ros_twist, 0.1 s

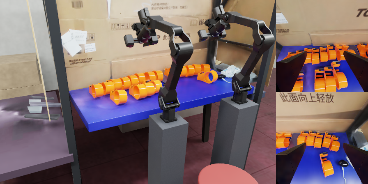R 346 -239 277, 76 -2 -65, -2 -100 2, 86. L 356 237 284, 78 2 -62, 2 -100 -1, 86. Camera -813 751 573, 83 -37 -41, -41 -91 -1

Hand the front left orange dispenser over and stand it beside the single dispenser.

right_twist: {linear: {x: 0.000, y: 0.000, z: 0.000}, angular: {x: 0.00, y: 0.00, z: 0.00}}
right_gripper: {position: 0.086}
left_twist: {linear: {x: 0.014, y: 0.050, z: -0.061}, angular: {x: 0.09, y: 0.26, z: 0.08}}
left_gripper: {position: 0.086}
